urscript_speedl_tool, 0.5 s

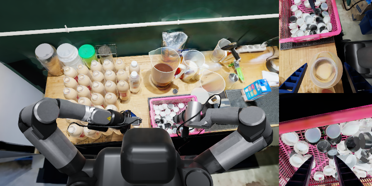R 265 1072 245, 1 100 9, -100 0 7, 46. L -19 977 197, 60 80 -2, -3 0 -100, 82. Camera 1144, 0 92 38, 100 0 0

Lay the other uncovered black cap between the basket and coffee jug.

speedl(in_tool([0.010, 0.000, 0.015, 0.00, -0.01, 0.02]), a=5) # right
rq_move(137) # right
speedl(in_tool([0.000, -0.001, 0.000, 0.00, 0.00, 0.00]), a=5) # left
rq_move(55) # left
